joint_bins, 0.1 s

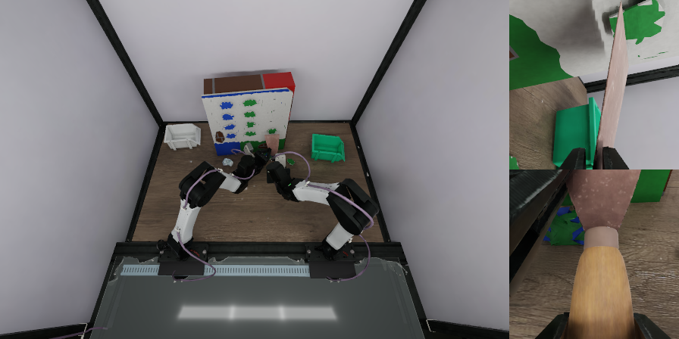R joints 42 93 44 10 29 23, 361 -90 104, 82 9 -56, 9 -100 -2, 28. L joints -41 125 61 59 -4 -78, 442 -61 132, 79 -60 -8, -8 -24 97, 8. Camera -168 0 958, 52 1 -85, 0 -100 -1

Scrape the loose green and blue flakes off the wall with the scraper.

128 129 128 129 127 127 0 128 129 129 128 129 128 12
